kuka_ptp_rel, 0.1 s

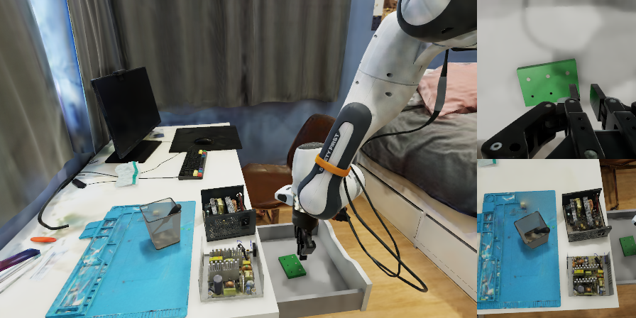R joints -10 35 9 -132 -20 166 -52, 490 27 -53, -2 1 -100, -94 35 2, 15. Camera -1 456 535, 83 -38 -40, -43 -90 -2

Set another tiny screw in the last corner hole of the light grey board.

PTP_REL {A1 0.17, A2 0.43, A3 -0.19, A4 0.20, A5 -0.12, A6 0.25, A7 0.11}
GRIP(14.3)
